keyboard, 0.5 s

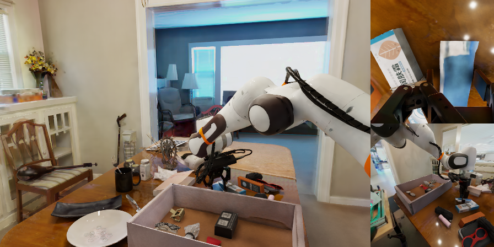R 151 517 1066, 21 98 2, -96 21 -20, 57. Camera 539, 0 19 98, 100 1 0

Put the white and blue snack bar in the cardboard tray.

> x1
